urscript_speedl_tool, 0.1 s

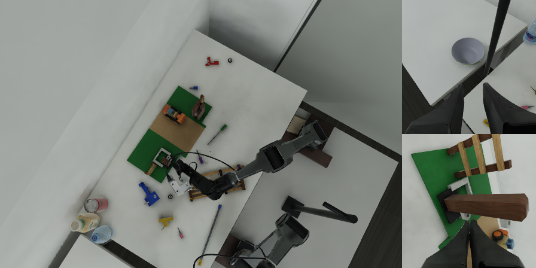R -99 1351 94, -63 62 46, -33 -75 57, 0. L -16 1181 -359, -73 64 -23, -30 1 95, 21. Camera 1440, 0 99 17, 100 0 0

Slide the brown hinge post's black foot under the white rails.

speedl(in_tool([-0.006, -0.015, 0.006, 0.10, -0.04, 0.70]), a=5) # right
rq_move(255) # right
speedl(in_tool([0.000, 0.000, 0.000, 0.00, 0.00, 0.00]), a=5) # left
rq_move(192) # left
